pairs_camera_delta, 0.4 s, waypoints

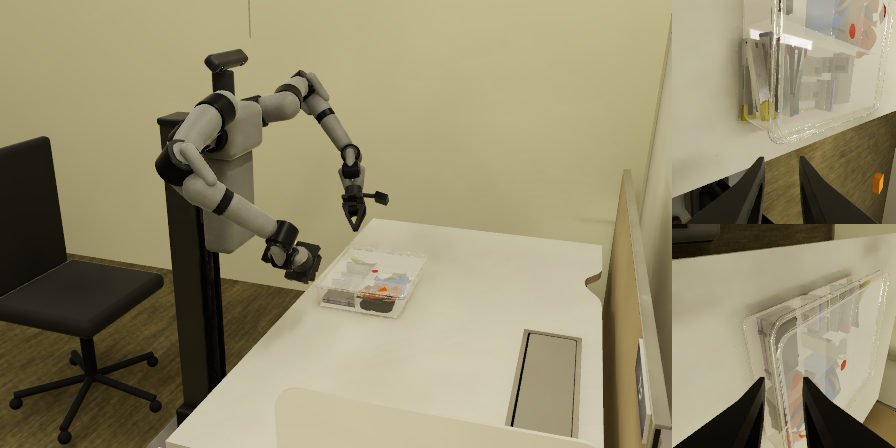R -61 131 1775, 26 42 87, 31 -89 33, 24. L 59 8 2109, 2 89 -46, -18 -45 -88, 21. Camera 850, 0 -94 -34

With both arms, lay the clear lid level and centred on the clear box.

done
